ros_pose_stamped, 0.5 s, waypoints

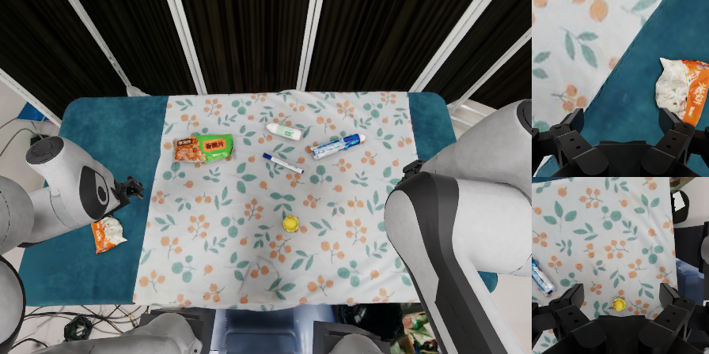R 331 -253 319, 1 1 -100, -100 4 -1, 85. L 343 434 77, -4 -1 -100, -65 76 1, 85. Camera 154 2 881, 37 4 -93, 10 -99 0
right_pose: {position: {x: 0.3314, y: -0.2528, z: 0.3190}, orientation: {x: -0.694, y: 0.720, z: 0.002, w: 0.006}}
right_gripper: {position: 0.0849}
left_pose: {position: {x: 0.3429, y: 0.4339, z: 0.0772}, orientation: {x: 0.347, y: -0.938, z: 0.000, w: 0.020}}
left_gripper: {position: 0.0846}

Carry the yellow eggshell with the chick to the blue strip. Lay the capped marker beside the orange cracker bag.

right_pose: {position: {x: 0.3361, y: -0.2147, z: 0.2729}, orientation: {x: -0.691, y: 0.723, z: 0.002, w: 0.010}}
right_gripper: {position: 0.0833}
left_pose: {position: {x: 0.3819, y: 0.3512, z: 0.0792}, orientation: {x: 0.394, y: -0.919, z: 0.003, w: 0.006}}
left_gripper: {position: 0.0446}
